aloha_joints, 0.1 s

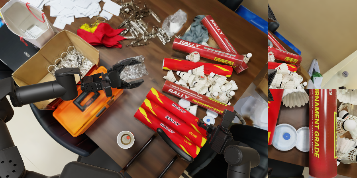R joints -3 -56 1 -99 -89 67 -35, 426 -435 77, 37 -3 -93, -7 -100 1, 108. L joints -57 53 -81 -107 23 -6 5, 516 -11 301, 56 -82 -9, -68 -40 -62, 85. Camera 247 -62 1169, 20 7 -98, 33 -94 0
[-0.987, 0.922, -1.422, -1.863, 0.394, -0.113, 0.088, 0.79, -0.059, -0.976, 0.024, -1.726, -1.546, 1.168, -0.605, 1.00]

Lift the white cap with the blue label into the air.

[-0.987, 0.922, -1.422, -1.861, 0.393, -0.115, 0.088, 0.80, -0.120, -0.962, 0.061, -1.671, -1.549, 1.200, -0.608, 0.72]
